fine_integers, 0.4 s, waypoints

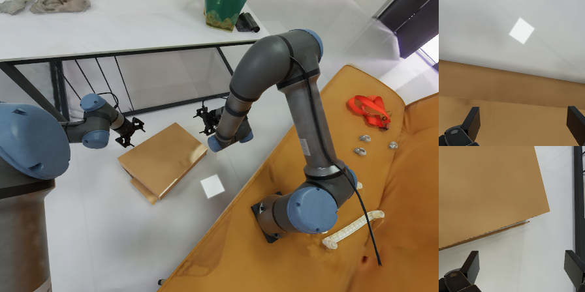R 567 -331 169, 36 47 -80, 89 8 45, 87. L 606 -21 131, -10 -33 -94, 57 -79 22, 87. Camera 109 -41 1002, 31 -37 -88, -43 -88 22
56696,-33149,16927,-18770,-22955,-9775,8672,60633,-2139,13147,27094,8364,-2781,8724

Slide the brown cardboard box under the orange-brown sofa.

56680,-33172,16936,-18727,-22978,-9774,8744,64757,-4841,7575,29661,5195,-5533,8760
